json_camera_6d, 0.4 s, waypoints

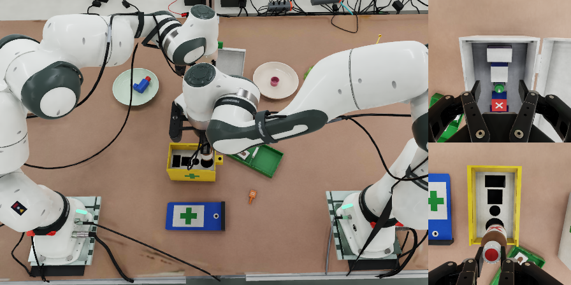R -23 8 953, 1 44 90, 3 -90 44, 26. L -31 -207 1133, 0 44 90, 11 -89 44, 64. Camera 1070, 0 -44 -90
{"right": {"position": [-0.023, 0.008, 0.953], "rotation": [-1.000, -0.018, 0.024, 0.027, -0.897, 0.441], "gripper": 0.026}, "left": {"position": [-0.031, -0.207, 1.133], "rotation": [-0.993, -0.102, 0.050, 0.114, -0.890, 0.441], "gripper": 0.064}}

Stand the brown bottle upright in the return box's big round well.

{"right": {"position": [-0.024, 0.021, 0.974], "rotation": [-1.000, -0.022, 0.001, 0.019, -0.881, 0.473], "gripper": 0.000}, "left": {"position": [-0.031, -0.207, 1.133], "rotation": [-0.993, -0.102, 0.050, 0.114, -0.890, 0.441], "gripper": 0.064}}
